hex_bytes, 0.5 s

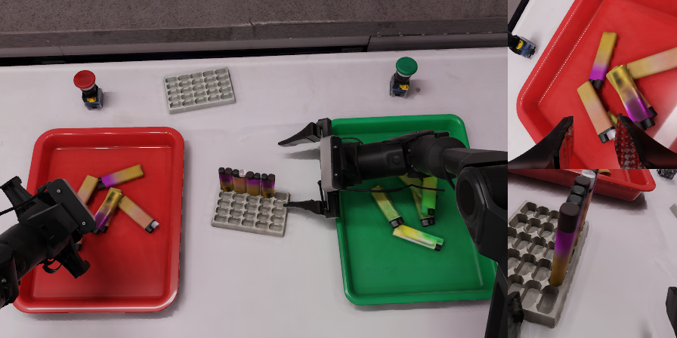R 56 838 391, -88 46 6, -6 -24 97, 100. L -273 763 301, 12 72 69, 57 52 -64, 30. Camera 871, 0 90 43, 100 0 0

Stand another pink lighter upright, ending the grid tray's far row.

8008008008008008000056B576382577E7F4373B5E
